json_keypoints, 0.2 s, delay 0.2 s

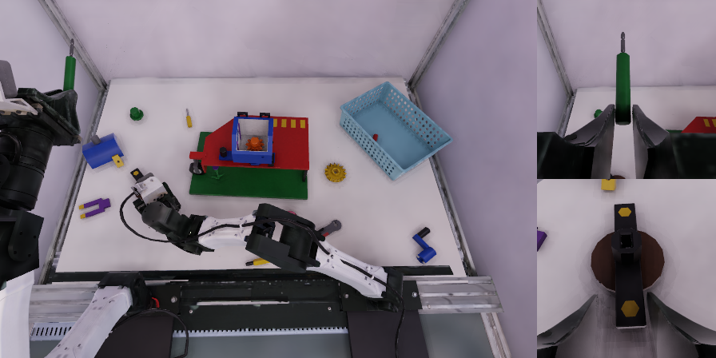R 273 307 36, 74 62 -26, 64 -77 -2, 45. L 260 307 472, 100 -1 10, -1 -100 0, 14. Camera -89 -10 837, 47 -2 -88, -2 -100 1
{"right": {"points": [183.5, 232.5, 66.7, 252.1, 331.7, 36.7, 293.3, 281.7, 35.4]}, "left": {"points": [140.2, 308.2, 460.1, 259.4, 290.4, 472.0, 259.7, 324.0, 472.0]}}

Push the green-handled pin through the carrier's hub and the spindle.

{"right": {"points": [189.9, 229.8, 60.6, 257.4, 328.9, 27.7, 299.4, 278.8, 27.8]}, "left": {"points": [140.1, 308.2, 460.1, 259.4, 297.2, 471.8, 259.6, 317.2, 471.8]}}
